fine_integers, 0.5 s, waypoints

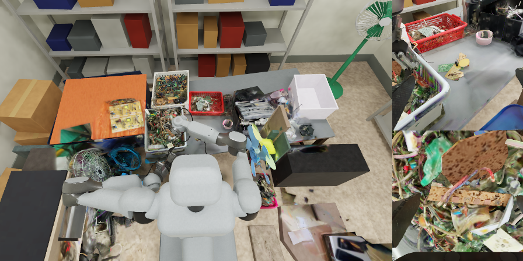R 588 177 125, 29 30 -91, -42 -81 -40, 98. L 392 84 232, 79 -51 -35, -54 -84 0, 99. Camera -154 -2 1408, 51 0 -86, -2 -100 -1
58755,17744,12512,-26677,6816,-2986,9836,39164,8382,23203,22468,-6581,15627,9916

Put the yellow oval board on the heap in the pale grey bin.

58739,17287,13733,-27478,5072,-3289,9960,39160,8377,23200,22473,-6586,15626,10024
